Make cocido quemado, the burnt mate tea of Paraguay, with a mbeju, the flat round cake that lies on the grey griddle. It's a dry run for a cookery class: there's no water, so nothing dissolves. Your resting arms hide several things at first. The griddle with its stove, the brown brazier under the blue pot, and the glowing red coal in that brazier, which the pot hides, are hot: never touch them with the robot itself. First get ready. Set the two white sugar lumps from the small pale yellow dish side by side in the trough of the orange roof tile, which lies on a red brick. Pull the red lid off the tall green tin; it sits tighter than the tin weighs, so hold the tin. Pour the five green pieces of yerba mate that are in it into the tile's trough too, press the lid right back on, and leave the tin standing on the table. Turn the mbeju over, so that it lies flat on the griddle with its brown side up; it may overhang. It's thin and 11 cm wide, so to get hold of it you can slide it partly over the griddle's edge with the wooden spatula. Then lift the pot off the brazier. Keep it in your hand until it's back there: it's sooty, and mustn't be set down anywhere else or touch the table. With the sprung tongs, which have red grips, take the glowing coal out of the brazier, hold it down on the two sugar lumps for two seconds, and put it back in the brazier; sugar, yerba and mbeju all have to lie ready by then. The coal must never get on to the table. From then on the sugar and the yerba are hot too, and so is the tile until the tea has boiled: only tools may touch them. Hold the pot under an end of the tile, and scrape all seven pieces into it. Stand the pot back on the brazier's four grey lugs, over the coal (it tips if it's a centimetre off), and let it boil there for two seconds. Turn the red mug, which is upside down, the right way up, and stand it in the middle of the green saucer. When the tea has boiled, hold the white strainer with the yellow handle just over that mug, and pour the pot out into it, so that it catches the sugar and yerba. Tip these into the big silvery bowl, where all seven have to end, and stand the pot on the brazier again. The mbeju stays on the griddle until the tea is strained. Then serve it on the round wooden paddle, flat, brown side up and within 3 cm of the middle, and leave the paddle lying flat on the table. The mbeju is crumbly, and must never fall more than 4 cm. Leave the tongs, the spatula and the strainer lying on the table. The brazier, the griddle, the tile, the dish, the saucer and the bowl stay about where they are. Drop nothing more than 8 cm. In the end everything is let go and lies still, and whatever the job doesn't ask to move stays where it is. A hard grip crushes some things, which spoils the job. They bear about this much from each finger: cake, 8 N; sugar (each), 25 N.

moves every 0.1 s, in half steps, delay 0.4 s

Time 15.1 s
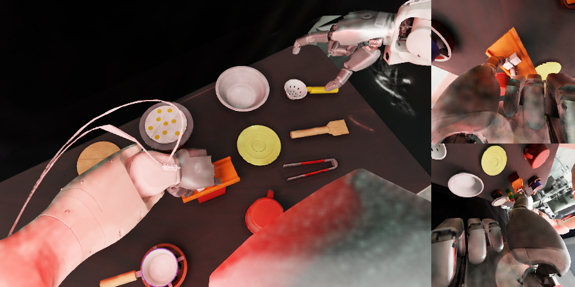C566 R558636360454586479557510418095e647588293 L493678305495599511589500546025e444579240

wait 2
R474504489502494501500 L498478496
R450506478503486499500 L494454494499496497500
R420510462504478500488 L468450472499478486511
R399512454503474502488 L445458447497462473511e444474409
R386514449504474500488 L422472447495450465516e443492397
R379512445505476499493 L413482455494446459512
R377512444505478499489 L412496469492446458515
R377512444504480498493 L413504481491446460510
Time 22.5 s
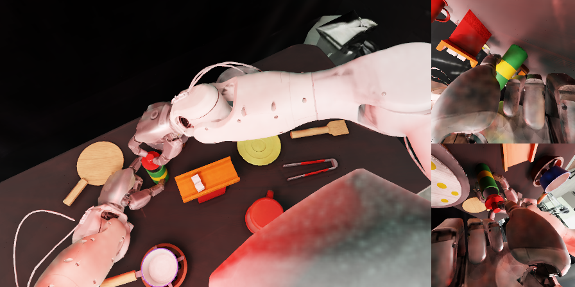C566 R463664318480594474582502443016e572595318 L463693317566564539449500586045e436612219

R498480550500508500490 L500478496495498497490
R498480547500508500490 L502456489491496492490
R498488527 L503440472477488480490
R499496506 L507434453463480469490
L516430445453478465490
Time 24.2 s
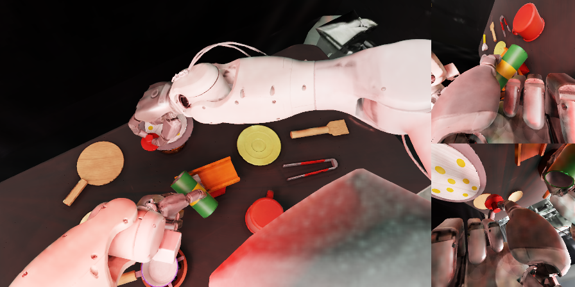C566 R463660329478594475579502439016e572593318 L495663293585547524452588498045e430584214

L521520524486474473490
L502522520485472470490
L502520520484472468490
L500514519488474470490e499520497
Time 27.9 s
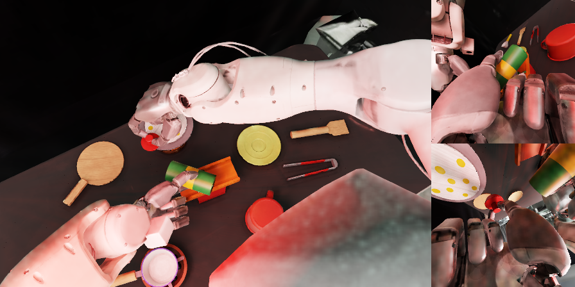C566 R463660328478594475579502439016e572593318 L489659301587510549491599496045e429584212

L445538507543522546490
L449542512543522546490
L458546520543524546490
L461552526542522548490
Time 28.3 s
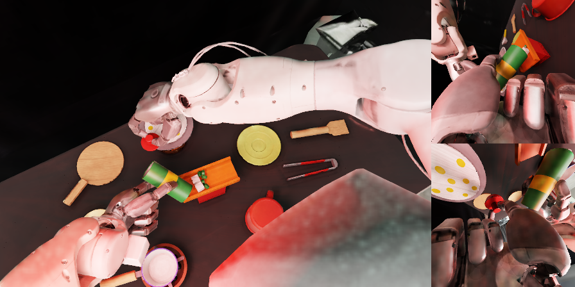C566 R463660328478594475579502439016e572593318 L476664300589525539461586533045e428583208

L474556536541522549490
L485558542541522549490
L499554546535522544490e523556548
L508550546528520540490e526558543
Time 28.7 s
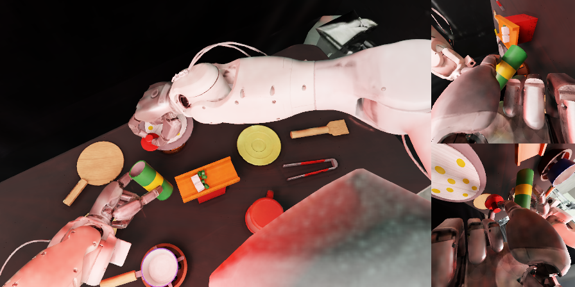C566 R463660328478594475579502439016e572593318 L465673304583544536445553564045e429587212

R501508479500496500490 L508540533520512526490
R501514459500494500490 L508532521512506514490
R502516453500494500490 L504530509505504508490
R504516454500492500490 L502528501
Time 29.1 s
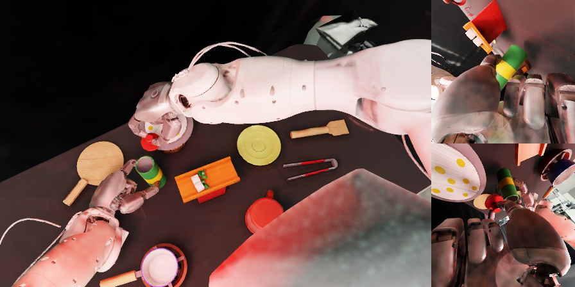C566 R463660328478594475579502439016e572593318 L462685313570561538445512583045e433597223

R504510474 L501516498
R500504496 L501506498e498510492
L500500500e496508491
hold
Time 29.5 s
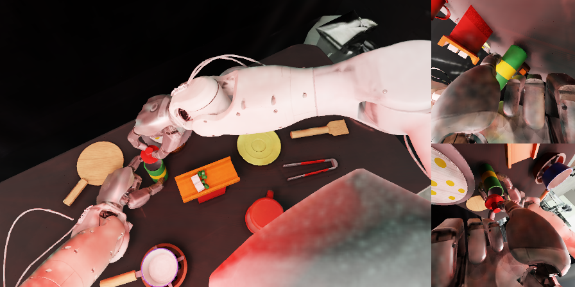C566 R463662320479594474582502442016e572594318 L463692317566564539449500586045e437604227

hold
hold
hold
hold
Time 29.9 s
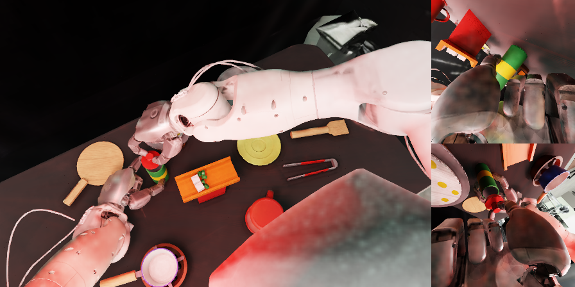C566 R463663318480594473582502443016e572594318 L463693317566564539449500586045e437606227

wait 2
R500510500
R500520500
R501524498
R500524500
R500514500
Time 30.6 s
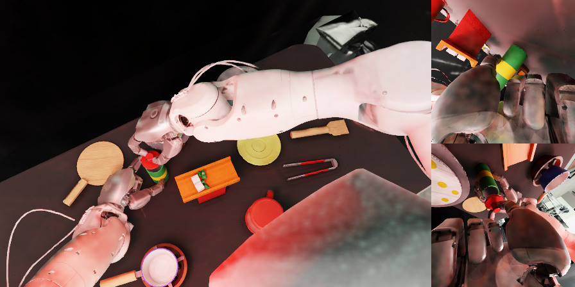C566 R463664318480594473582502443016e572594318 L463693317566564539449500586045e437606226

R501504498
hold
hold
hold
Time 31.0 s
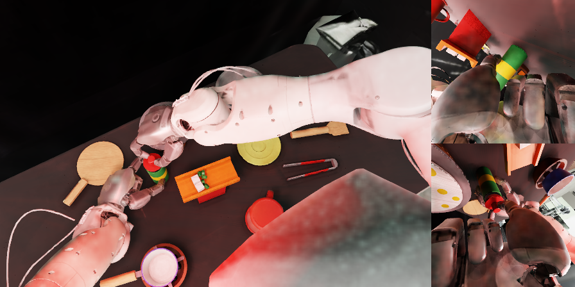C566 R463668318480594473582502443016e571596317 L463693317566564539449500586045e437606226

R499504502
R499508502
R499510497
R501508498
R500508500
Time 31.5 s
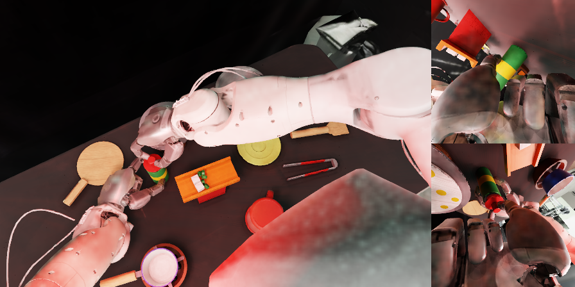C566 R463669318480594473582502443016e571597317 L463693317566564539449500586045e437606226

R500510500
R501512498
R503512499
R500510500
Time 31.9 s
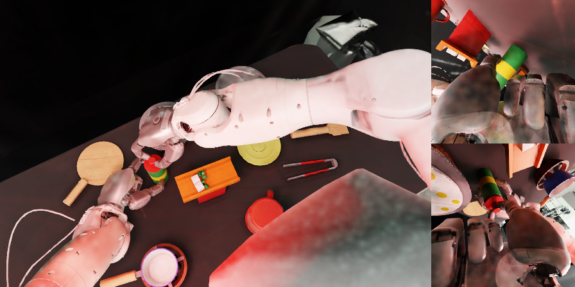C566 R463670318479594473582502443016e571597317 L463693317566565539449500586045e437606226

R500512500
R500500500
R500500500500500500490
hold
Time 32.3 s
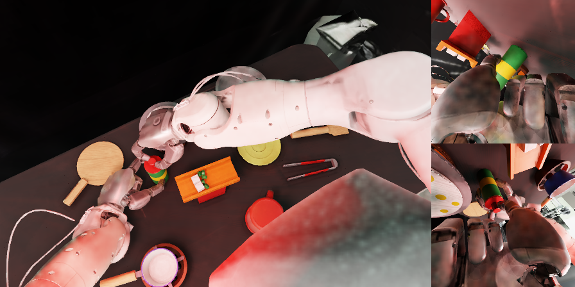C566 R463672318479594473582502443016e571598317 L463693317566565539448500586045e437606226

hold
hold
hold
R500502500500500500528 L502498501501500498528
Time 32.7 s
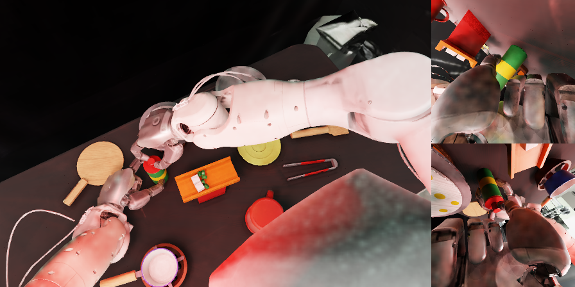C566 R463672318479594473583502444016e570598316 L463693317565565539448500586045e437606226

R500502500500500500528 L502500501501500498528
R500502500500500500522 L503500499500500500525
L498502499499500502505
hold
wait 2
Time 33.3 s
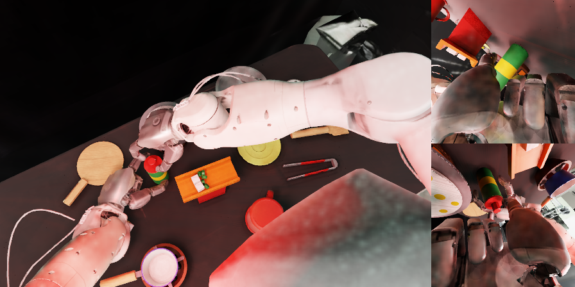C566 R463672318479594473583503444038e570599316 L463693317566564539449500586065e437606226

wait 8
R503474499 L484484488500500500493
R503450499 L465466477500500500493
R533452519502508501500 L446450473495490497500
R565468531501512503500 L440442472490480494500
R598488546502518504500 L435442476481466482500
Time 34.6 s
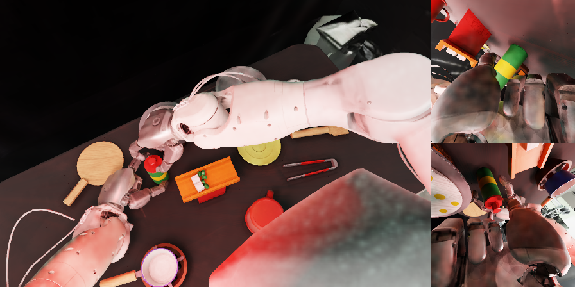C566 R463671318479594473583503444040e571598317 L463692316566564539449500586067e436605225

R617502550503522502500 L436446479472456469500e474460429
R626510551503522499500 L448460486472458458500e483482441
R627514549501522498500 L457472493477462449500
R627518549501524498500 L472484504478470443500
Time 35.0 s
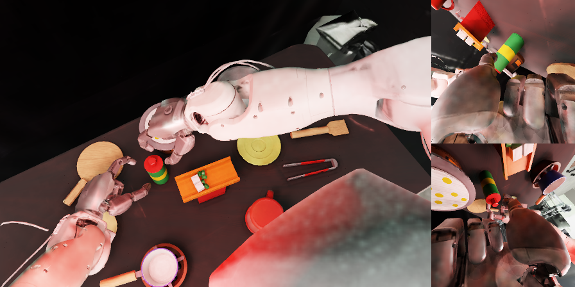C566 R472663322476594475579504439040e582593319 L452682311564564542440508580063e431596217

R626522546500524496500 L481492509480474439500
R626526542501524494505 L493502517478478438500
R626528542502524492505 L499508521478482438500
R626530539501526491500 L511512529478486438500
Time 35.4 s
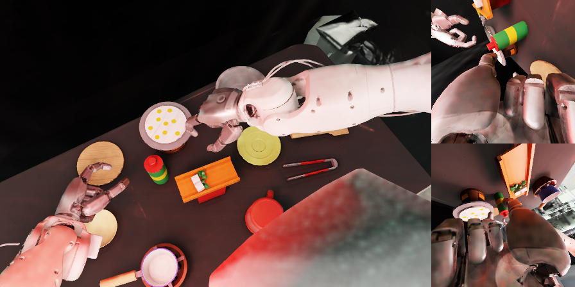C566 R498666331473594480569505428040e605591318 L442674309571550550429545554063e428592207

R624534538502526489500 L516516532478488436500
R625538536501528487500 L524520538478490438500
R624542534502532485500 L528524540478492443500
R616546527503534483500 L525518533482494455500
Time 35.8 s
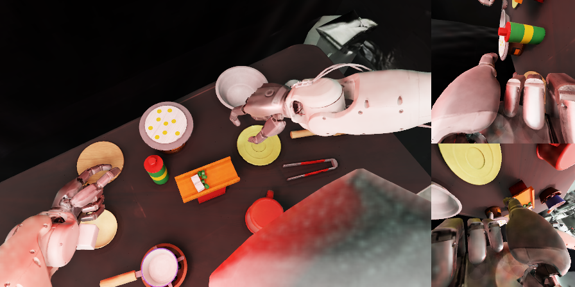C566 R525671340474596486556503417044e624590312 L441675313580523556453581534063e429597210

R608546522502536480500 L520514526485496466500
R583540516503530483500 L511508513492498482500
R564534510502524485500 L505504503
R532518505501514491500
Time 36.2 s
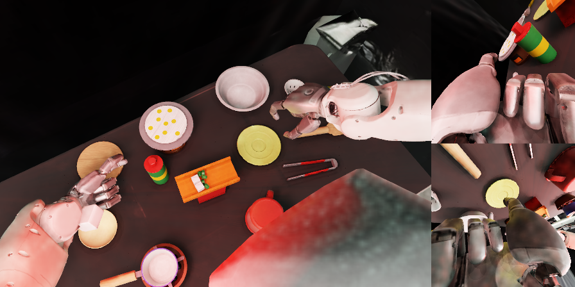C566 R550680347482598492536499407044e637591304 L445678320579497561491598517063e434606220

R509504501
hold
hold
hold
